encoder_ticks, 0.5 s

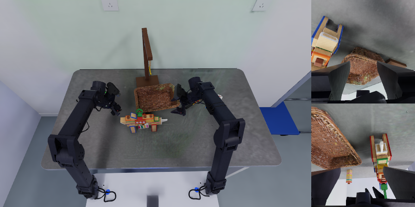R joints 10 115 103 -63 -38 -67, 411 -125 168, 7 69 -72, -99 13 3, 78. L joints -7 101 91 -54 21 42, 416 189 166, 33 -40 -86, 79 61 2, 45. Camera -92 -8 955, 56 -2 -83, -3 -100 1
2157,3362,3222,1326,1621,1287,78,1966,3199,3084,1432,2292,2524,45

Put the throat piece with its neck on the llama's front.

2157,3362,3222,1326,1621,1287,78,1977,3187,3075,1540,2166,2315,46
